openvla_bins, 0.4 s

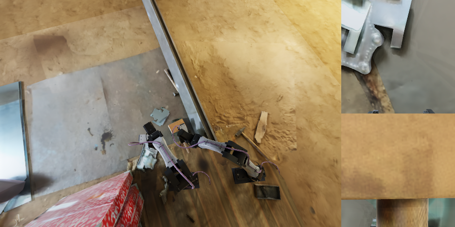R 85 164 1134, -32 -8 95, 89 -38 26, 25. L -128 194 996, -25 29 92, 2 -95 31, 22. Camera 1204, 0 -30 -95

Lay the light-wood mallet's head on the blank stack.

128 129 132 128 129 128 0 128 128 128 128 128 128 62
